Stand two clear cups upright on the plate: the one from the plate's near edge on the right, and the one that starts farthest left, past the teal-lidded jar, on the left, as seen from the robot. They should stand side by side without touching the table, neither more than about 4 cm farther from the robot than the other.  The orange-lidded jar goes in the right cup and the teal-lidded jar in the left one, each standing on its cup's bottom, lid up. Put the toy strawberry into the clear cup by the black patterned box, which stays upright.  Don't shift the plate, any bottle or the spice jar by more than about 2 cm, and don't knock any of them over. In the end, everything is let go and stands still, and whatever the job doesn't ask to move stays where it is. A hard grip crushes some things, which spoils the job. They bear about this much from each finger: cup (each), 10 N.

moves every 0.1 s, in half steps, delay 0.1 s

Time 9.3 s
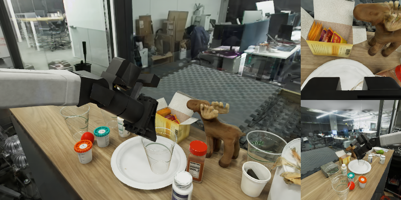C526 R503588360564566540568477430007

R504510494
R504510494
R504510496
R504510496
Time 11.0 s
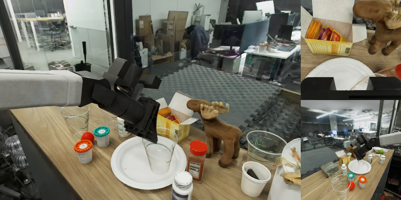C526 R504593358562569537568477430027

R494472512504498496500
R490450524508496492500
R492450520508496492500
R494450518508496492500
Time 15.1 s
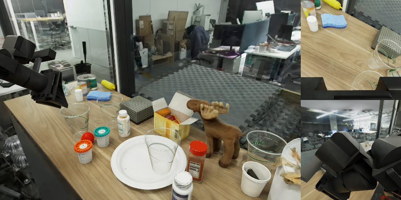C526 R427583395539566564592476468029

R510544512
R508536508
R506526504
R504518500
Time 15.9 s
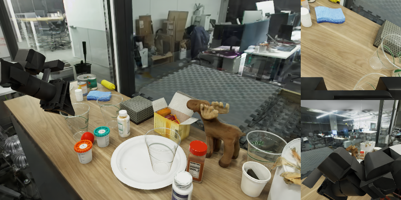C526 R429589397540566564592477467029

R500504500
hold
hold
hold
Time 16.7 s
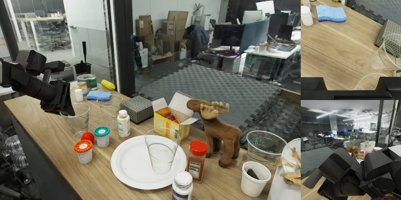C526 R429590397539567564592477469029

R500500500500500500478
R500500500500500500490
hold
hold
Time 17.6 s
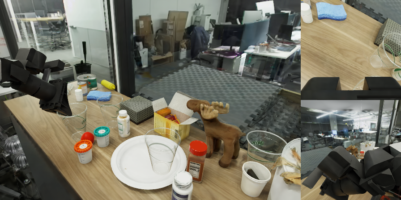C526 R429585396538568562592476470007

R546308487524512498500
R577320469526518496500
R605378444518524496500
R619424428512528498500
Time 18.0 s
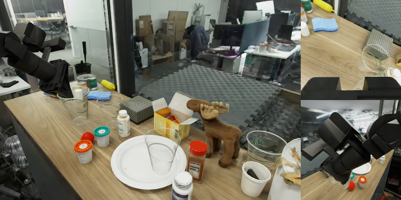C526 R439569392543567561590477462007

R619448422510526498500
R613460422508524498500
R609458428510522496500
R607450432512520494500
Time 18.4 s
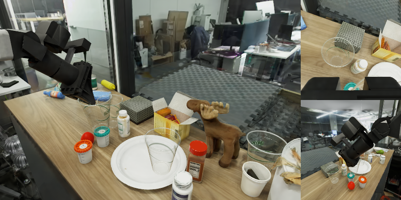C526 R461572379552568552582477448007

R593486452508514496500
R584524472502510496500
R556514503504502494500
R535506527506498494500
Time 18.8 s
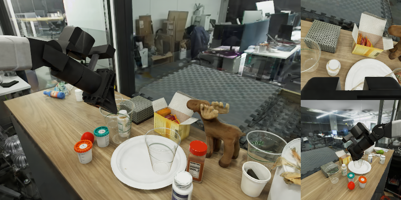C526 R477574372557566549577478440007

R510514522502494498500
R500506512500494498500
R498490504
R500488502
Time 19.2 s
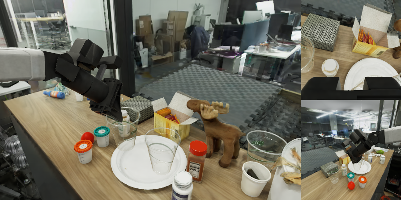C526 R478580374555568548578478441007

R500488502
R500488502
R500488502
R498488502
R500488502
R498488500
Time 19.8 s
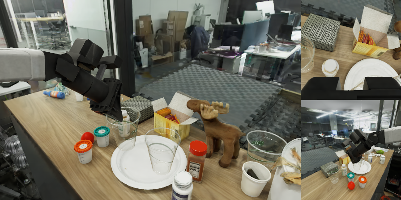C526 R478580374555568548578477442007

R498488502
R498488502
R498488502
R498490502
R498490500
R498490500
R500490500
R500488500
R500488500
R516492510506502496500
R534494519510502494500
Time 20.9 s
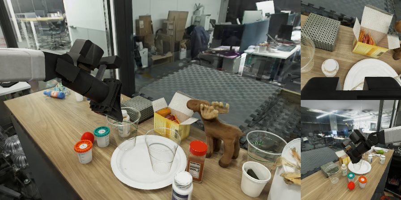C526 R478580374556567549578477442007

R540506523510500494500
R546522519506500496500
R542542515
R532562513
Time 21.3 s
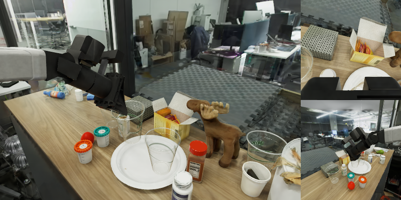C526 R483577377559561553577477441007

R514582502490500508500
R504588492486500510500
R504572492488500508500
R504566492488502508500
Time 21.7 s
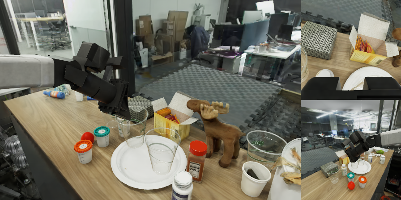C526 R484581377558563552578477441007

R504564492490502506500
R506562492490502506500
R506562492490502506500
R506560492490502506500
R504552492490502506500
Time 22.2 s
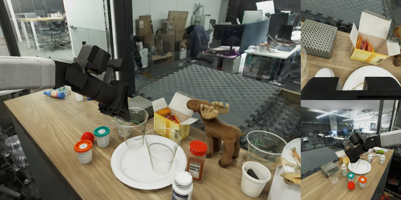C526 R484585377557564551578477442007

R504534494494502504500
R502512496
R498506500
R496506502
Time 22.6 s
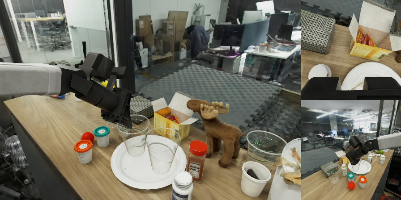C526 R485588376557566549578477441007

R496506502
R496506502
R496506502
R496506502
R496506502
R496504502
R496504502
R498504502
R498504500
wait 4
R498502500500498502518
R500502500500498502518
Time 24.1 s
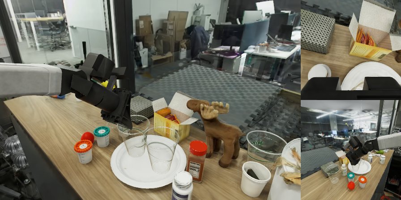C526 R484589376556567549578477442015

R500498502500500500510
R504478504
R508466504506502492500
R510466504506502494500
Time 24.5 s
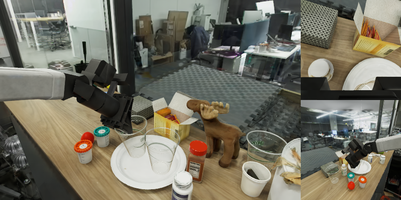C526 R483593376554570548579478443024

R508468504506500494500
R498424498510500492500
R486378494514500490500
R472352479514500490500
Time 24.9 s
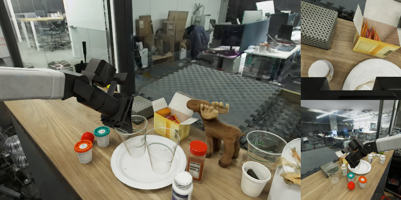C526 R483590376554569549579478443024

R459342465512500490500
R435378449510498496507
R419422439510496502507
R411478436510492508516
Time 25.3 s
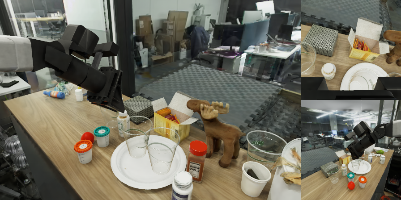C526 R474567368556562555579480442034

R409506440514490512512
R401526438516486516518
R393530438518484518510
R395522442518484516515
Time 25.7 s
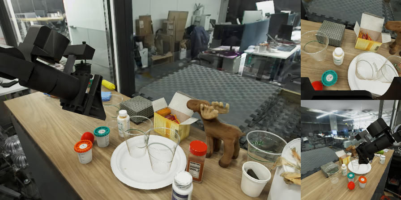C526 R462571358551560561582488444057

R399512448520484514508
R419506461516488512510
R435508469512490510500
R462532485502494510500
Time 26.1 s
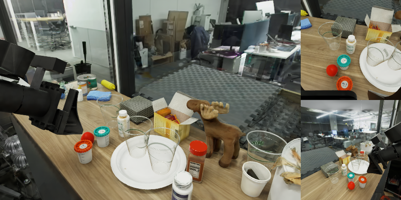C526 R449572351544557569585497448068

R476560490492496512500
R484552494490496510500
R488544496492498508500
R488536494492498506500
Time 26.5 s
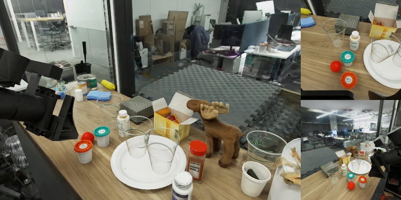C526 R448576351542558570586499449068

R490532494494498504500
R490532494494498504500
R490532494494498504500
R490528496494498504500
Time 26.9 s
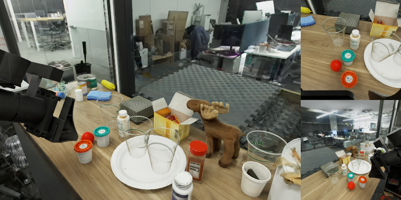C526 R447577350541560569586499449068

R494516498
R498506500
hold
hold
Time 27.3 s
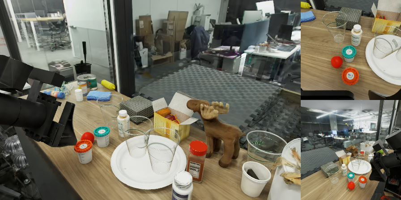C526 R446580350540561568586500450068

R512494522
R525488546502500500500
R535502567500500500500
R539508579500500500500
R527534554498500502500
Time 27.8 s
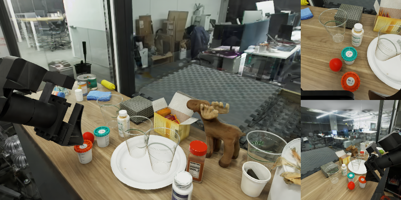C526 R450584358539564566587500450068

R516558526494500502500
R512546514
R510534512
R508516506
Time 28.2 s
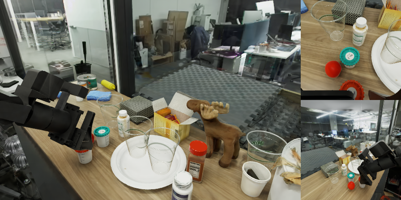C526 R452593361538566565587500450068

R504506502
R504502500
hold
hold
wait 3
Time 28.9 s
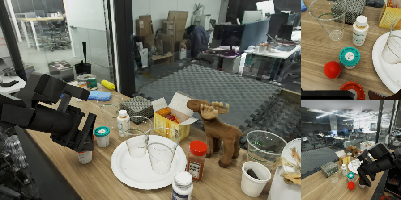C526 R452594361538566565587500450068

hold
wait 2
R502498500502502500495
R502498500502502500495
R500498500500500500493
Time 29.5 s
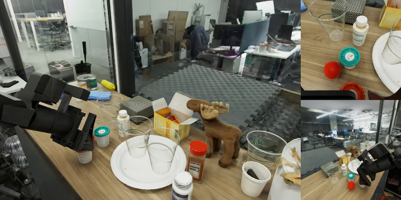C526 R452594362538566565587500450060

R498500498500500500493
R500500498500500500493
R500500498500500500493
R500500498500500500493
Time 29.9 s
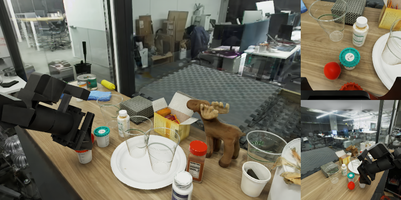C526 R452594362538566565587500450050

R498500498500500500493
R498500498500500500493
R498500498500500500495
R500500498500500500507
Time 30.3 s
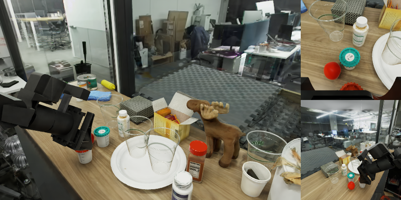C526 R452594362538566565587500450049

R494456490504502498500
R488412482508504496500
R515362472514512494500
R550314475522518488500
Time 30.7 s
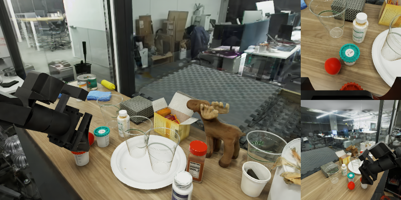C526 R450591358537569563586500450049

R598338480518524488500
R640372481514528490500
R654394473510530492500
R649412469504528494500
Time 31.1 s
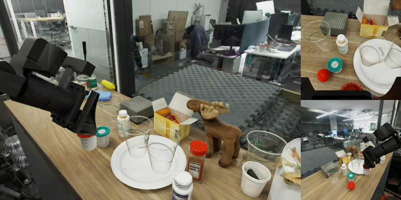C526 R467572352547565560578501438049

R641416469504524494500
R641408471506522492500
R634402476508520490500
R624404480508520488500
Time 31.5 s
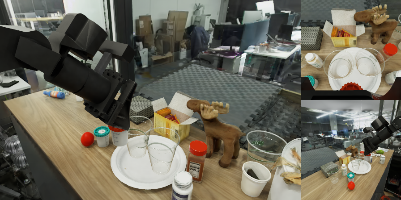C526 R491561345556566550566501425049

R592440496508512490500
R568476509506504490500
R532516503498500498500
R512536496494500504500
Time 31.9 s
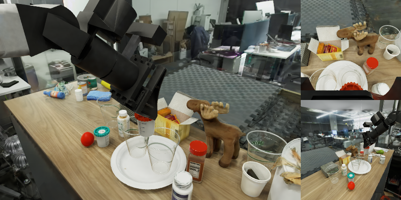C526 R500559345559565549563501422049

R508518494
R506506494
R508500496
R508500496
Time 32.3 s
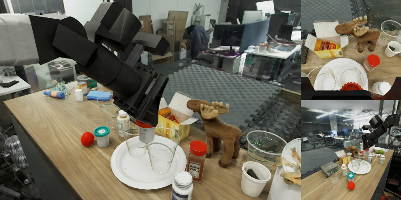C526 R500561345558566548563501422049

R508500496
R508500496
R508500496
R508500496
R506500498
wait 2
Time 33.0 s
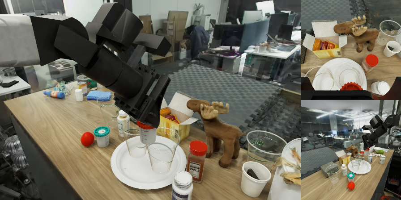C526 R501562344558566547563500422049

R500496504
R500494502
R500494502
R500494504
R500494502
R500494502
R500494502
R500494502
R514480520504498494500
R531466535508498490500
R541476549508498490500
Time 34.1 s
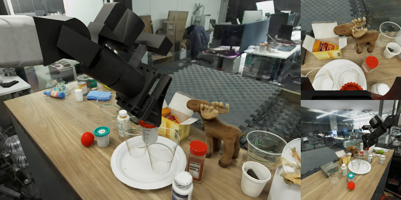C526 R504559346560563549563500423049

R541496553506496492500
R531536541500498500500
R517564528494498506500
R500596514488498514500
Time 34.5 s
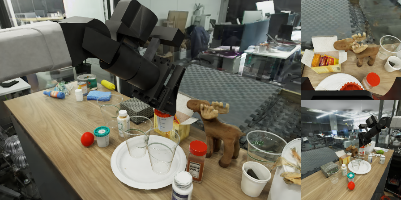C526 R512564353561561550563500423049

R494612508484498518500
R496586510488498514500
R500562514494498508500
R502530516
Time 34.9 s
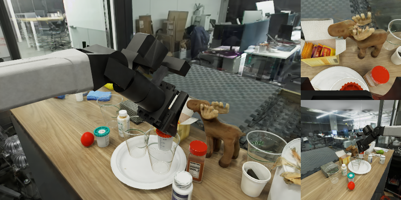C526 R512578353556569545563499423049

R502504516
R502502514502498500500
R500514514
R490538506494498508500
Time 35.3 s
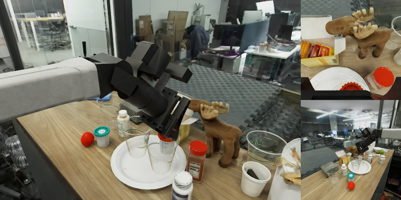C526 R514579355557568546563500423049

R482556498490498512500
R484546498492498510500
R486530500494498506500
R486524500494498506500
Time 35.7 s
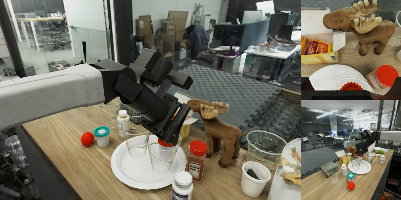C526 R513583354555570545564500423049

R486524500494498506500
R486522500496498506500
R488518502
R488514502
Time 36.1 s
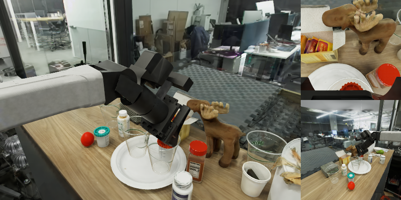C526 R513585354554571544564500423049

R490510502
R492508502
R494506500
hold
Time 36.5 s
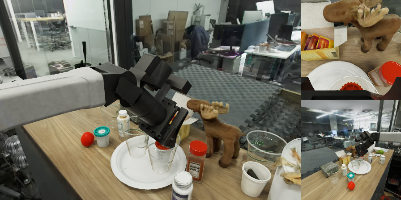C526 R511587354553573544564500423049

hold
R502494498
R502494498
R502494498
R502494498
R502494500
R502494498
R502494500
R500494500500500498514
R500494500500500498507
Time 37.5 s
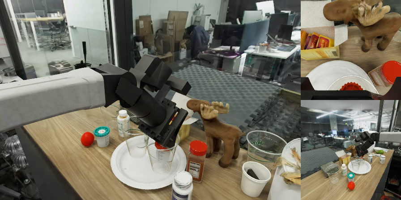C526 R511587354553573544564500424051

R500494498
R498496498
R500496498
R500496498
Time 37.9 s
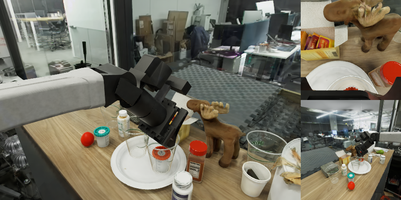C526 R511587355553572544564500424052

R492448492502502496500
R486402486506502492500
R468372479508502490500
R458352477510500488500
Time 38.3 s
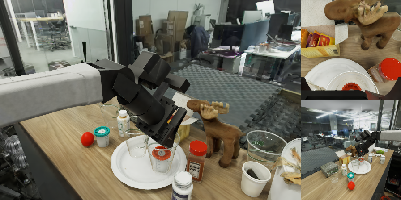C526 R509581352552573544564500424054

R434374489510496490500
R416410504510490492500
R398466526508482494506
R391506540506478496506
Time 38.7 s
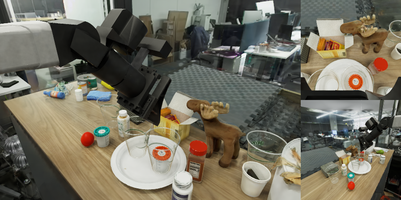C526 R494564352554566552569500428058

R383528546506476496506
R379532550506474496500
R375524550508472494505
R377516552510472494500
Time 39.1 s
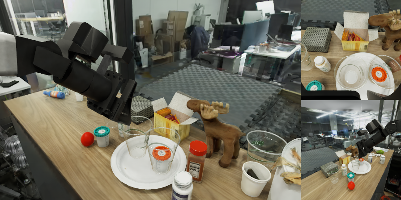C526 R476571360548564560578500437063

R387502546512476492505
R401496542512478492500
R427492531510484494500
R448494523506490496500
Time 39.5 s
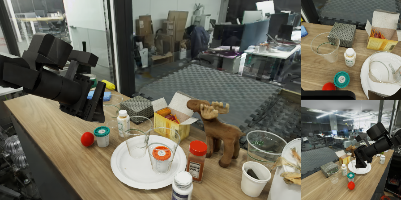C526 R458573367541559569586500449067

R476522512498496500500
R494550508492500504500
R502544506492500504500
R504540506494500504500
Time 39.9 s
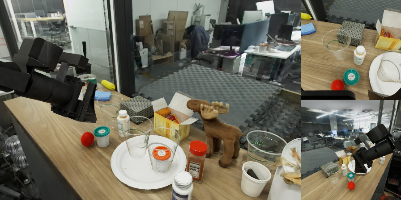C526 R455575368539560570587500451067

R504536506494500504500
R504532506494502502500
R504532506
R504532506
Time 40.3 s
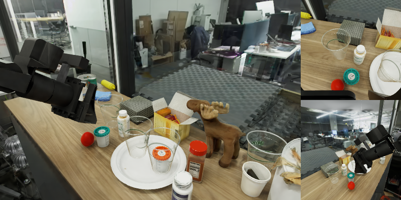C526 R455576368539560569587500451067

R502526506
R502510506
R502496506
R502492506
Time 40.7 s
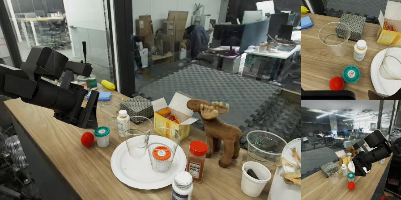C526 R455581368538563568587499451067

R502492504
R502492504
R502492504
R502494504
R502492504
R502494504
R500494504
R500496502
